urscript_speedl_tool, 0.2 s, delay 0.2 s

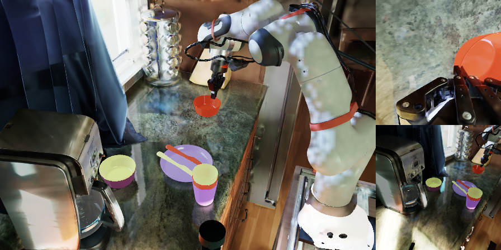R 114 784 1300, -14 97 -22, -51 -26 -82, 2. Camera 835, 0 59 81, 100 0 0

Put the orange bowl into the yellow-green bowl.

speedl(in_tool([0.000, 0.000, 0.000, 0.00, 0.00, 0.00]), a=5)
rq_move(255)
